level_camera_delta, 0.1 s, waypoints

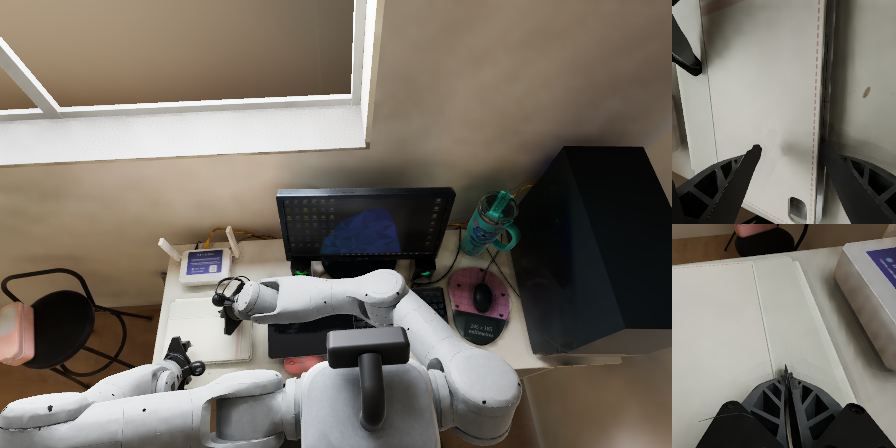R -354 1150 331, -62 78 12, 18 0 98, 0. L -422 1141 207, -3 89 46, 6 46 -88, 56. Camera 1176, -1 88 48, 100 1 0

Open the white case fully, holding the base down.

R508510497498499497501 L500494506502500500499
